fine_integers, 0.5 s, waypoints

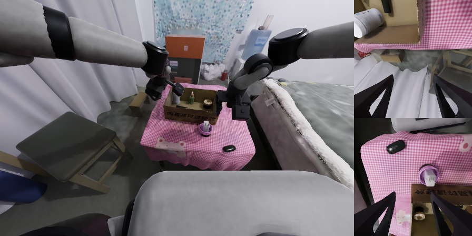R 378 -136 160, 1 0 -100, 14 99 0, 60. L 504 157 180, 36 25 -90, -91 32 -27, 68. Base. Camera 65 59 461, 70 1 -72, 0 -100 -1
37764,-13638,16003,2189,31242,-30,5957,50390,15690,18018,-16044,21557,-223,6822,0,0,0

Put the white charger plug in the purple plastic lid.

37564,-13638,16003,2189,31242,-30,6058,50437,15691,18017,-16074,21517,-227,6854,0,-2,2
